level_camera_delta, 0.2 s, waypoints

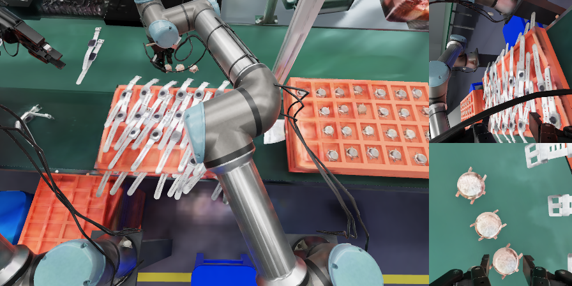R -205 734 664, -1 100 1, -43 1 -90, 47. L -455 497 470, 78 50 -38, -45 87 22, 53. Camera 755, 0 92 39, 100 0 0

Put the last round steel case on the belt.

R500475500500499500513 L499501500499499499499
